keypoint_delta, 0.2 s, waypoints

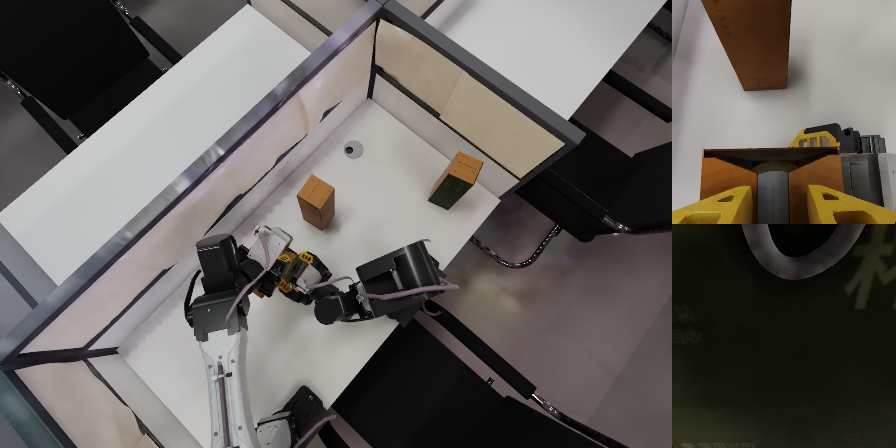R -111 938 129, -79 26 56, 58 -2 82, 66. L -123 788 140, 39 76 53, 82 -2 -57, 22. Camera 1009, 0 97 26, 100 0 0

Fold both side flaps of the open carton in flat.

R500499502503498503498499496 L497502500496498507504496502
